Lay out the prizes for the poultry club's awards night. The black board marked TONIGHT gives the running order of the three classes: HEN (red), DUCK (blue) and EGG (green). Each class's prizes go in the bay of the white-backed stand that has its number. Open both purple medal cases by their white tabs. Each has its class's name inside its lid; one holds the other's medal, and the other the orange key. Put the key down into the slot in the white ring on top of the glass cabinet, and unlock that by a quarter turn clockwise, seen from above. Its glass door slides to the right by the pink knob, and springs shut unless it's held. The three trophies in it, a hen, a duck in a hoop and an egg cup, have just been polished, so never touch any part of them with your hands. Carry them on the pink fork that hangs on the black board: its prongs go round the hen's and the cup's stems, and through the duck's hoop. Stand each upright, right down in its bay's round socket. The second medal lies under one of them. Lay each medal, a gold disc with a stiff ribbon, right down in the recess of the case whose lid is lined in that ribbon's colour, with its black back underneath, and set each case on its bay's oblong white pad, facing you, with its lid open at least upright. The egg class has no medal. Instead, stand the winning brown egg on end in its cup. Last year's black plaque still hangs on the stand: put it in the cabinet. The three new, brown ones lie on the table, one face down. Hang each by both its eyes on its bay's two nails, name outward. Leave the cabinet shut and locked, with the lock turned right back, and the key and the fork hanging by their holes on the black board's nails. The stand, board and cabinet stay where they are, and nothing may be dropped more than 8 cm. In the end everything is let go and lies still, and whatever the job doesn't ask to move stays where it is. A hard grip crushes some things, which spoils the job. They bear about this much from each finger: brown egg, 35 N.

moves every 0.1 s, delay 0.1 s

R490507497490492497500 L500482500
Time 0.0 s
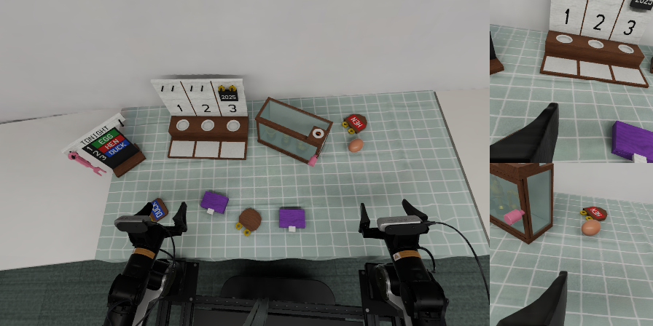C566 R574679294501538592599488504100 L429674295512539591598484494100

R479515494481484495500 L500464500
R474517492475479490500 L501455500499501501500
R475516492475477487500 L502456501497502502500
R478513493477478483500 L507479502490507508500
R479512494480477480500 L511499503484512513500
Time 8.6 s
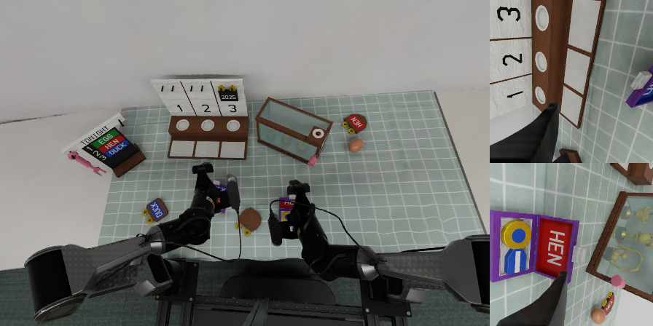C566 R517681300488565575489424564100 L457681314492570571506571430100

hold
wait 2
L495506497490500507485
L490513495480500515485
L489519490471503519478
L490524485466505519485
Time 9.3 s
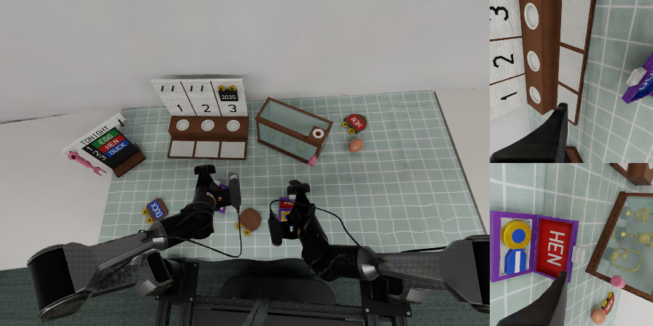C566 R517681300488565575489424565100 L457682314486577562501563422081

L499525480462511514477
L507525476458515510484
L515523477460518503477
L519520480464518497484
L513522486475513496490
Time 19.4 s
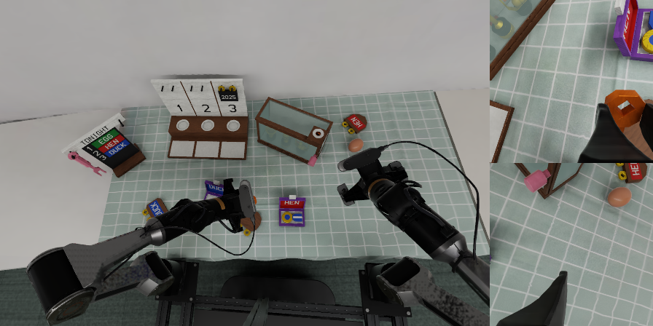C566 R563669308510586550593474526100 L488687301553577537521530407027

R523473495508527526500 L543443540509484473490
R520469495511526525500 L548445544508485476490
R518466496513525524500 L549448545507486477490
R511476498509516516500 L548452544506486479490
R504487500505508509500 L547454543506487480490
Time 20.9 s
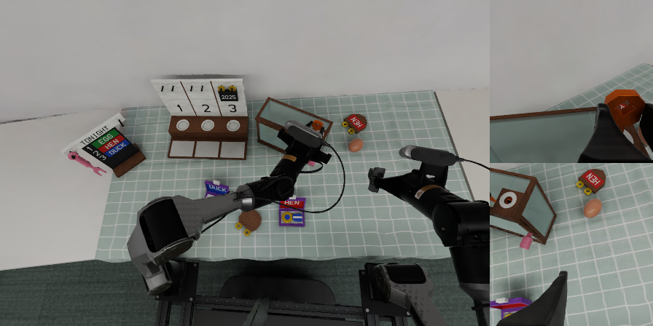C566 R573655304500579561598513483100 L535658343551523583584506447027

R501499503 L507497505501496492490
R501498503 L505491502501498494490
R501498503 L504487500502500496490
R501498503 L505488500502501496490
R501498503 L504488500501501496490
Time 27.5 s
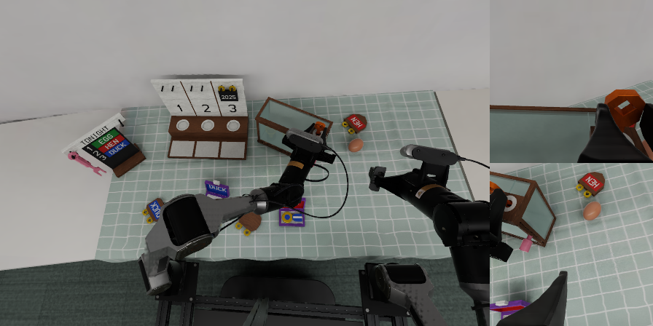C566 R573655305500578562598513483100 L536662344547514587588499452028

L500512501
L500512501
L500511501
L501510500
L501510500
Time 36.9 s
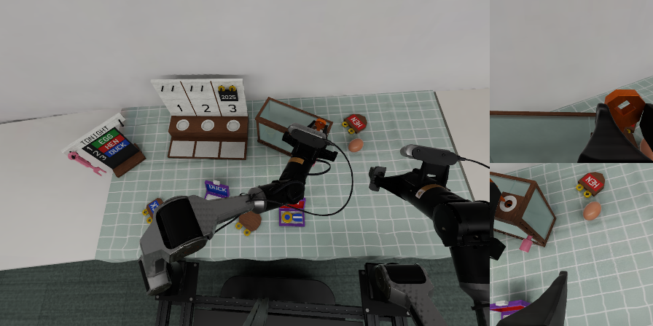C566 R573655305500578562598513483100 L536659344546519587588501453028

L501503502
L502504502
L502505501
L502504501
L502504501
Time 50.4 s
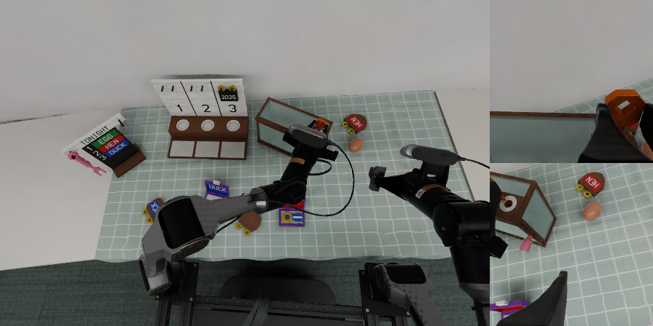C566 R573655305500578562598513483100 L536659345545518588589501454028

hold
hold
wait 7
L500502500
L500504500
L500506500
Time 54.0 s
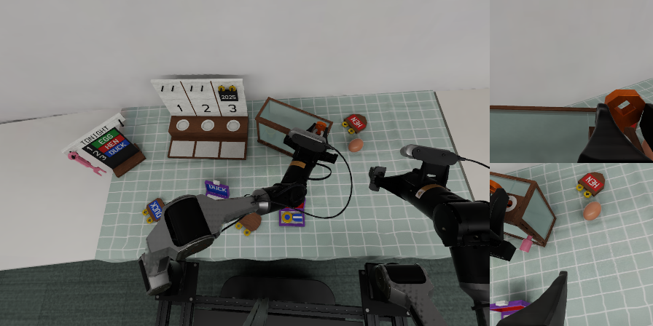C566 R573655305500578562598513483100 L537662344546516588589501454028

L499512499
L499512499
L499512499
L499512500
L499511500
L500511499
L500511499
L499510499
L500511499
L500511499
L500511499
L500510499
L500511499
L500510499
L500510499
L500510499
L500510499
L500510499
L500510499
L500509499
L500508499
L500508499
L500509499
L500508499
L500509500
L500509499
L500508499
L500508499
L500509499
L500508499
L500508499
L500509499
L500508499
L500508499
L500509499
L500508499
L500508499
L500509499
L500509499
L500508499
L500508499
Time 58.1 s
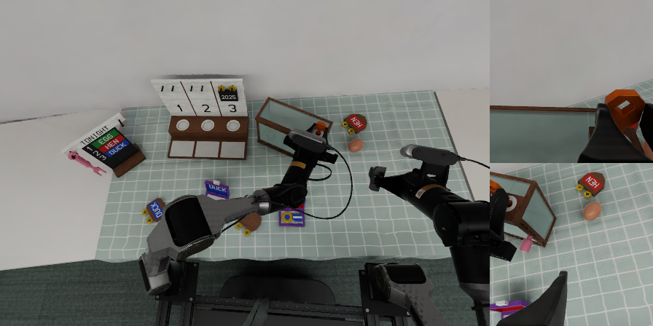C566 R573655305500578562598513483100 L537662344545515588589501454028

L500509499
L500508499
L500508500
L500508499
L500508499
L499508500
L500508499
L500508499
L500508499
L500508499
L500508499
L499508500
L499507500499500501516
L499506500499500501516
L499506500499500501513
L499485502503499497500
L499484502503499496500
L499484502503499496500
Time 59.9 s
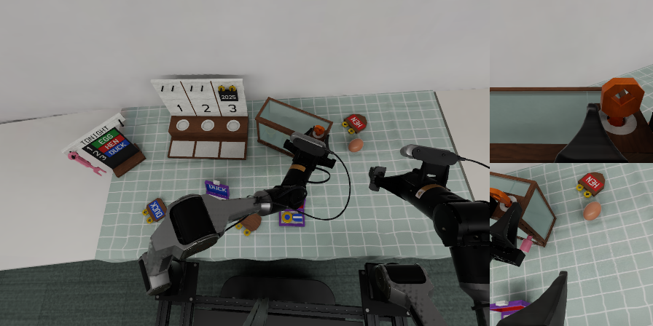C566 R573655305500578562598513483100 L537669344546520587588503453042

L498484502503499496500
L499484502503499497500
L499484502502499497500
L498484502502499497500
L499484502503499497500
L499484502503499497500
L499484502502499497500
R488499511497486497487 L492479488502499497500
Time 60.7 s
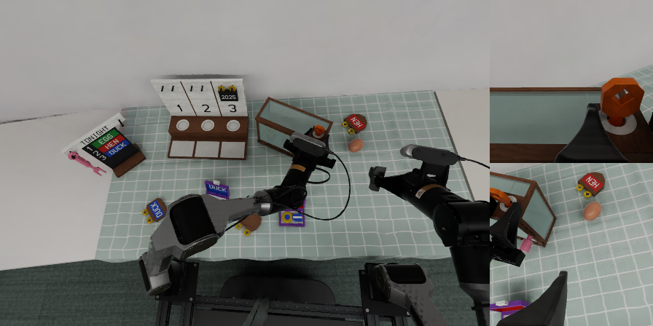C566 R573655305500578562598513483100 L537669343546520587588503453042

R476498523493473495487 L485475475502499497500
R466498533492462494481 L480463478501502496500
R461500536492458494487 L478450487501504493500
R461502537495457496481 L478439499501507492500
R461503538497456497487 L477432506502509491500
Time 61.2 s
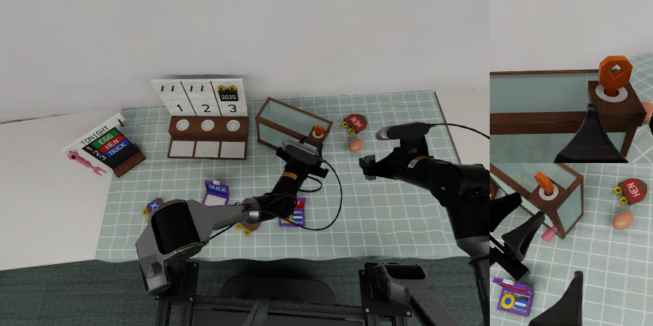C566 R564653316483583553597506522072 L531668336549526583586502449043

R461505539501456499481 L475434506502510493500
R462503540504456501487 L473437503502511494500
R463506542508457504481 L470442499502510497500
R463507543510458505487 L467445497503509498500
R467513534509469505491 L464449493503508500500
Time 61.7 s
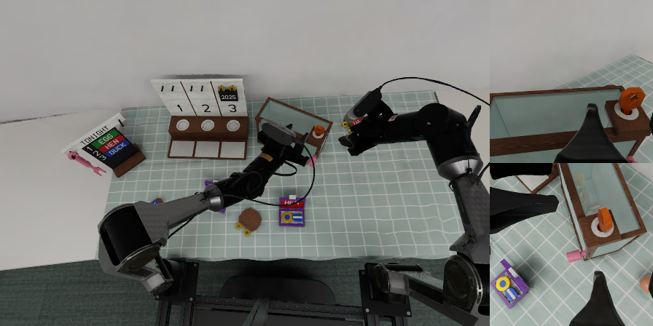C566 R549656335456581537567503574041 L520655339560532574578497438043

R471517523506480504500 L460453491503507501500
R481513511502490503500 L457458488503506503500
R488506506501495502500 L454462486503505504500
R493501502 L451466484502503506500
R495499501 L449470483502502507500
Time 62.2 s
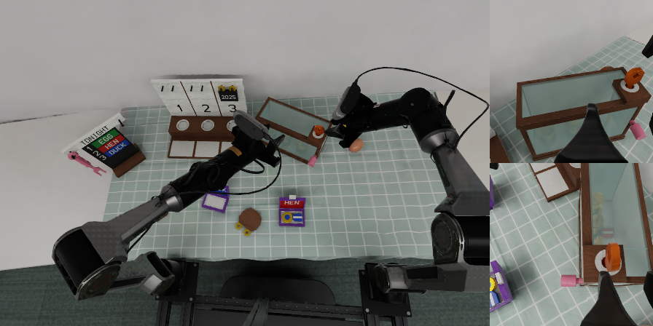C566 R543661343445577531549500587035 L503649334564542564572499430043

R495500501 L446475481502500509500
R495500501 L444478480502499510500
R495500501 L442482478501496510500
R495500501 L440485476501495511500
R496500500 L438489474500493512500
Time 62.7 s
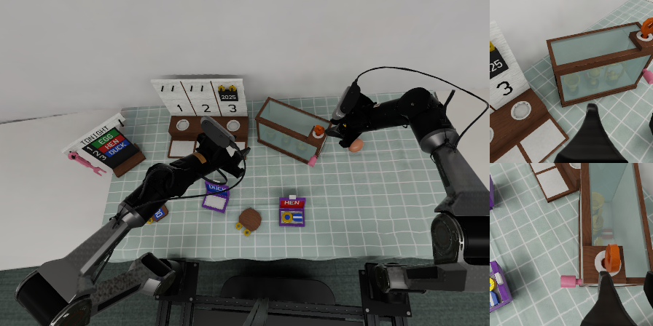C566 R542661343445577531549500587035 L481650326555559560571505430043

R496500500 L437492472500492513500
R496500500 L436494470499490513500
R497500500 L435496468499489513500
R497501500 L434497465498486514500
R497501500 L434499463498485514500
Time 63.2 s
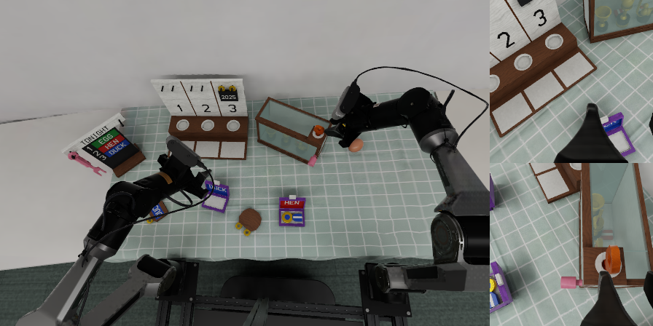C566 R542661343445577531549500587035 L454656313533576557577513437043

R497500500 L455493476501489509500
R497500500 L477487490505494504500
R497501500 L494481501508498500500
R497501500 L498480505509499499500
R497501500 L499480505510500499500
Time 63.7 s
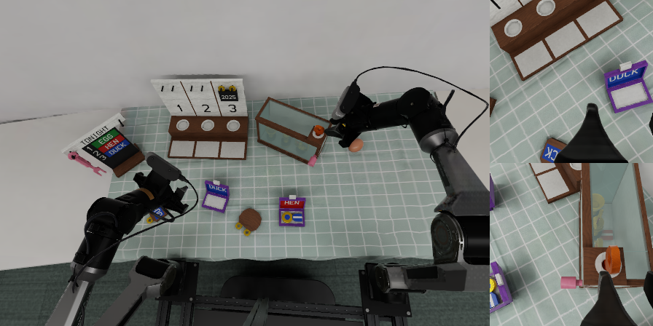C566 R542661343445577531549500587035 L441660305517583553582518445043

R497501500 L500480505510500499500
R497500500 L500480505510500499500
R498500500 L500479505510500499500
L500479505510500498500
L500479505510501498500
L500479505510501499500
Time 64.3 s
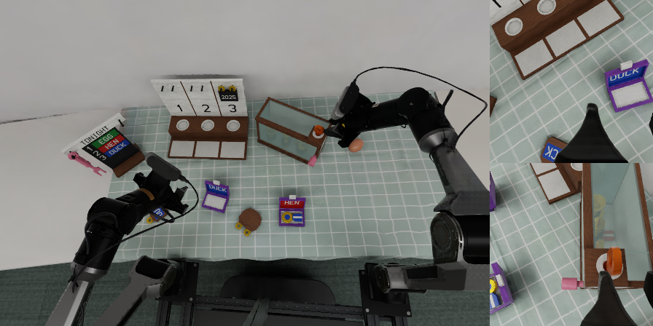C566 R542661343444577531549500587035 L440660305517583553582518445043

L501479505510501499500
L501479505510500498500
L500500500500500500500
hold
L500494501
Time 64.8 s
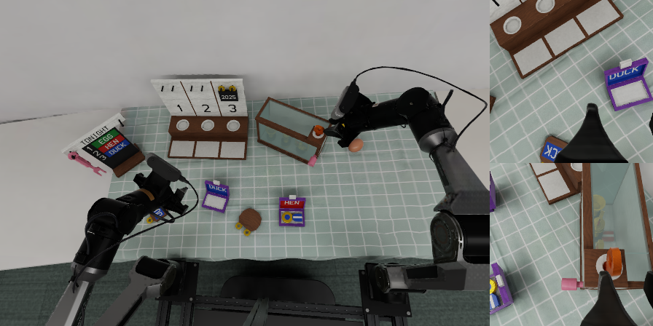C566 R541661343444577531549500587035 L440662304516585551581518445043

L501487504506500499500
L501484506508500498500
L501484507508500498500
L501484507508500499500
L502483507508501499500
L501483507508500498500
L501483507508500499500
L501483507508501499500
L501483507508501499500
L501482507509501499500
L501482507509501499500
L501482507509500499500
L501482507509500499500
L501482507509500499500
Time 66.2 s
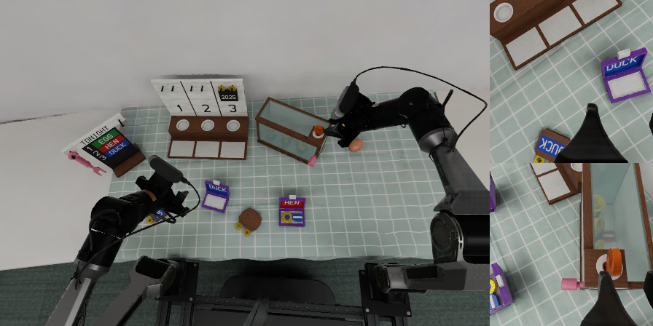C566 R541661343444577531549500587035 L440664303516587547582516444043

L501482507509501499500
L501482507509501498500
L501482507509501499500
L501482507509501499500
L501482507508500498500
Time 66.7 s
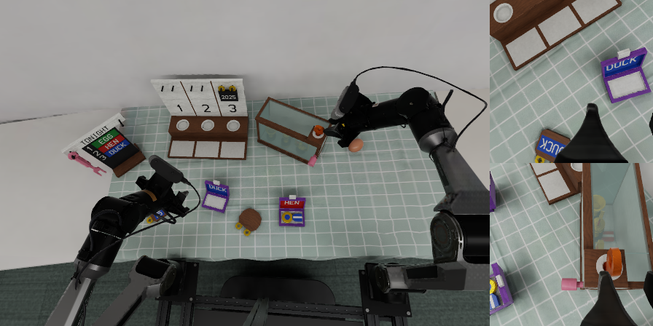C566 R541661343444577531549500587035 L440664303515587547581516444043

L500482508509500498500
L501482507509500499500
L501482507509501499500
L501482507509501499500
L501482508509501499500
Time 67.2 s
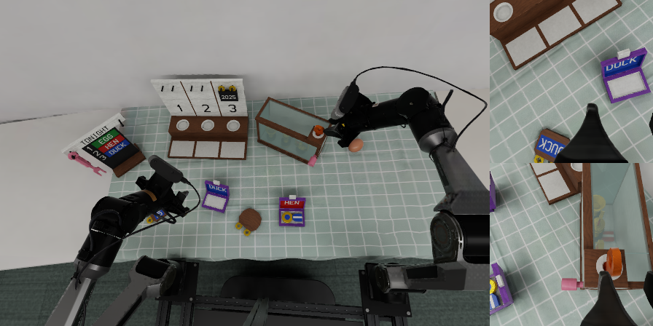C566 R541661343444577531549500587035 L440664303516587547582516445043

L500482508509500499500
L500482508509500499500
L500482508509501499500
L500482507509501499500
L501482507509501499500
L501482507509500498500
L501482507509500498500
L501487506506500499500
L500495502502500500500
L500499500500500500500
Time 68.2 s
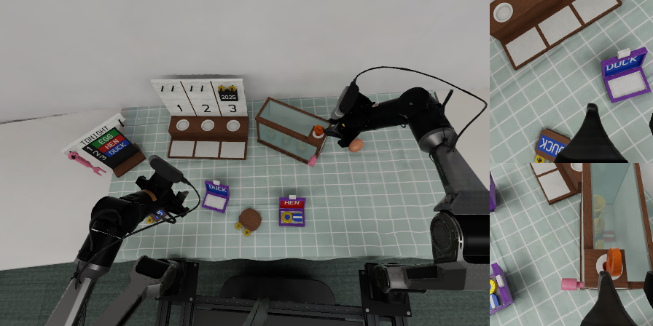C566 R541661343444577531549500587035 L440664303515587547581516444043

L500496502
L501490505505500499500
L502486507507500498500
L502484507508500498500
L502485507508500498500
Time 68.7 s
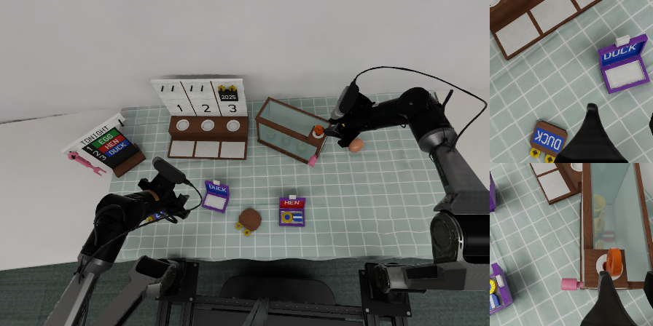C566 R541661343444577531549500587035 L440668301514590541581514443043

L501485507508500498500
L501484507508500498500
L502484508508500498500
L502483508508501498500
L502483508509501498500
L502483508509501499500
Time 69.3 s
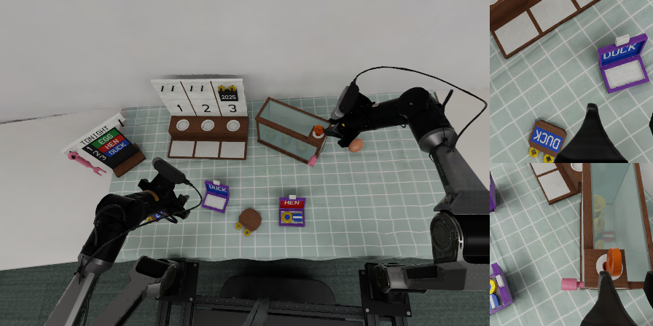C566 R541661343444577531549500587035 L440668301514590541581513443043

L502483508509500499500
L501483508508500499500
L501483508509500499500
L501483508509501499500
R495506502 L501483508509501499500
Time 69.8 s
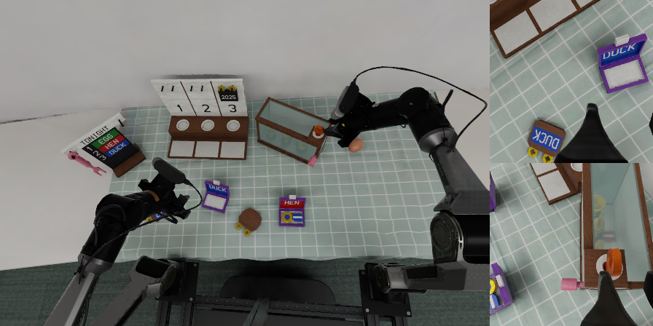C566 R541661343444577531549500587035 L440668301514590541582513444043

R492510504 L501483508509501499500
R490513505 L500483508509501499500
R492513506501501500500 L500483508509501499500
R494512505 L500485508508500499500
R495511504 L501486508507500499500
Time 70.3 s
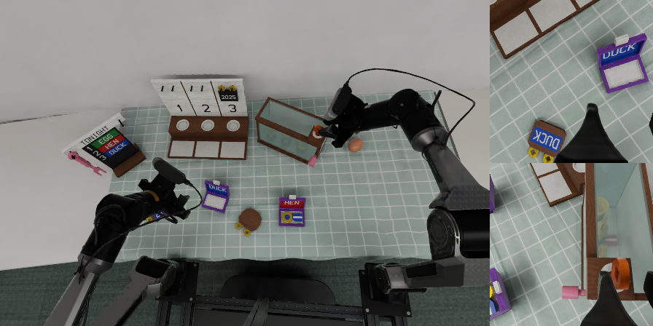C566 R538664344443577531548500588035 L440668301514590541581513443043

R495510503 L501486508507500499500
R497508502 L501486508507500499500
R497509502 L501485508508500499500
R497509503 L501485508508500499500
R498508502 L501485508507500499500
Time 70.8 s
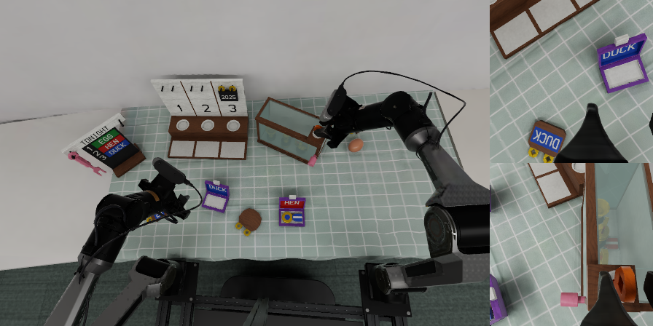C566 R536666346443576531548500588035 L440668301514590541581513443043

R499506501 L501486508507500499500
R501505500 L501485508507500498500
R501504500 L501485508508500498500
R501504500 L501485508508500499500
R501504500 L502485508508500499500
R501503500 L501486508507500499500
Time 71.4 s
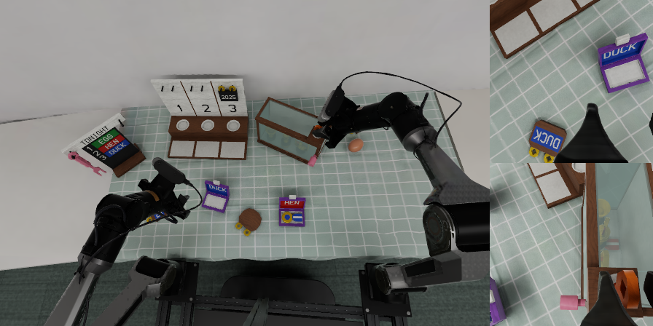C566 R535667346443576531548500588035 L440668301514590541581513443043

R501504500 L501486508507500498500
R501503500 L502485508507501498500
R501502500 L502485508508501499500
R501502500 L502485508508501499500
R501502500 L502485508507500498500
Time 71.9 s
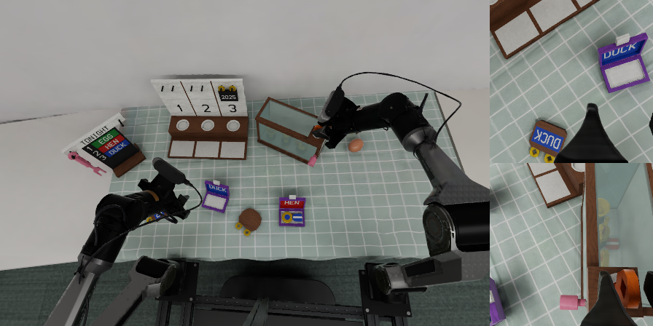C566 R535667346444576531548500588035 L440668301514590541581513443043

R501502500 L502485508507500498500
R501502500 L501485508508500498500
R501502500 L502485508508500498500
L502485508507500498500
L502486508507500498500
R500501500500501500465 L502486508507500499500
R500500500500501500465 L502485508508500498500
R500500500500501500481 L502485508508500498500
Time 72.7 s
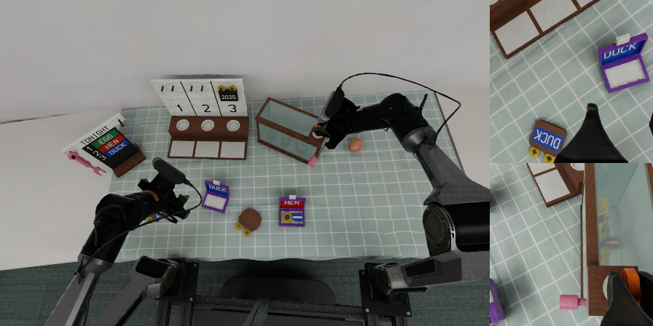C566 R536668346444577532549500587013 L439668301514590541581513443043

R500499500500500500494 L501485508508500499500
R500499500500500500494 L502486508507500499500
R500499500500500500494 L501486508507500499500
L502485508507500498500
L502485508508500498500
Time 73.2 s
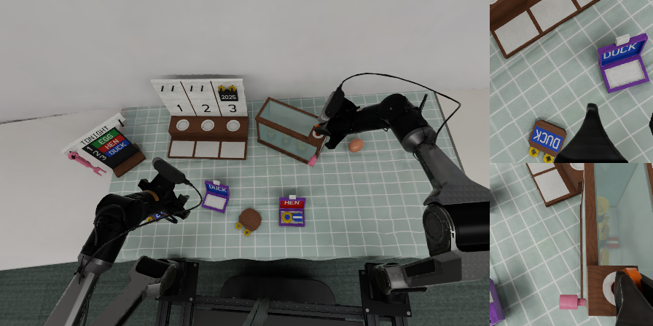C566 R536668346444577532549500587007 L440668301514590541581513444043

L501485508508501499500
L501485508508501499500
L501485508507500499500
L501486508507500499500
L501486508507500499500
L501485508508500499500
L501485508508500499500
L502485508508500498500
L502485508507500498500
L502486508507500498500
L501486508507501499500
R500500500500510501493 L502485508508501499500
R500500501500520501493 L502485508508501498500
R501500501500527501493 L502485508507500498500
R501500502500529501493 L501485508507500498500
R501500502500530501493 L502485508507500498500
R501500501500531501493 L502485508508500498500
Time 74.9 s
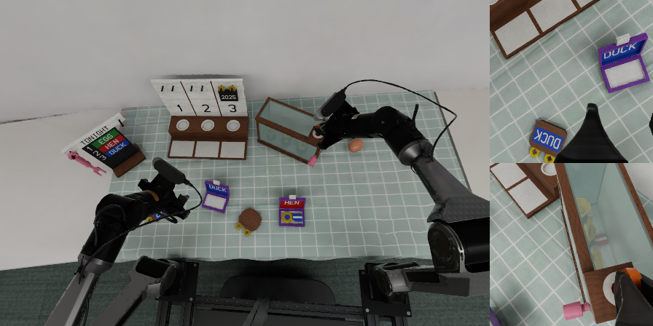C566 R536668346455577546571500570008 L439668301514590541581513443043

R501500501501531501493 L502485508508500498500
R502500501501531501493 L502485508508500499500
R501500501501530502493 L502486508507500499500
R502501500500530502493 L502486508507500499500
R502501500501530502493 L502485508507500498500
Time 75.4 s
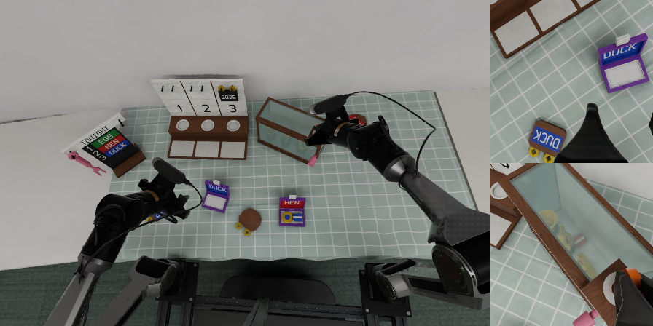C566 R536668347479577560594499534008 L440668301514590541582513444043

R502501500501530501493 L502485508508500498500
R503501500500531501493 L501485508508500499500
R503500500500531501493 L501485508508501499500
R503500500500531501493 L501485508507500499500
R503500500500530500493 L501486508507500499500
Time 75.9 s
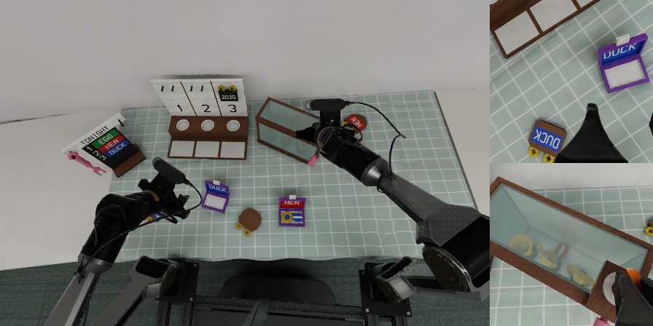C566 R537668347505577564600500492008 L440668301514590541582513444043

R503500500500528500493 L501485508508500499500
R502500500500526500493 L501485508508501498500
R502500499501523500493 L502485508507500498500
R502500499501520500493 L501486508507501499500
R501500500501516500493 L502486508507500498500
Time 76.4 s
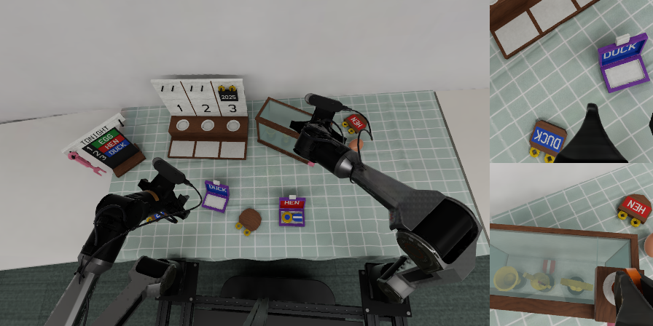C566 R538668347528577557590500456008 L440668301514590541581513443043

R500500500501513499493 L502485508508500498500
R500500500501508499493 L502485508508500498500
R499500501501504499493 L502485508507500498500
R499500501 L502486508507500499500
L502485508507500499500
